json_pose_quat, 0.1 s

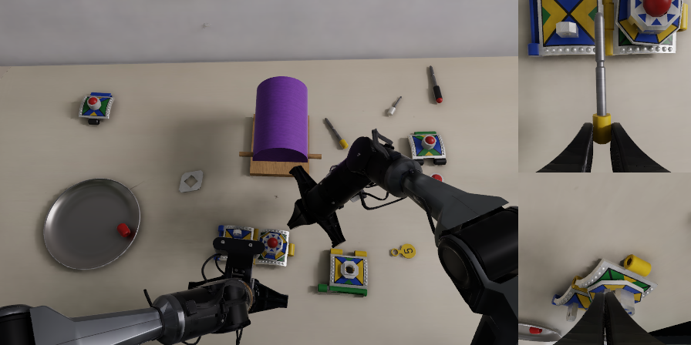R 281 -49 68, -19 51 -84, -88 -47 -8, 0. L 150 51 74, 25 -4 -97, -13 -99 1, 13. Camera 10 -1 872, 43 3 -90, 1 -100 -3
{"right": {"position": [0.281, -0.049, 0.068], "rotation": [0.177, -0.827, 0.486, 0.220], "gripper": 0.000}, "left": {"position": [0.150, 0.051, 0.074], "rotation": [0.011, 0.990, -0.065, 0.126], "gripper": 0.013}}

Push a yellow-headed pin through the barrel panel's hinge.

{"right": {"position": [0.279, -0.040, 0.062], "rotation": [0.167, -0.808, 0.509, 0.246]}, "left": {"position": [0.149, 0.044, 0.068], "rotation": [0.012, 0.989, -0.073, 0.130], "gripper": 0.000}}
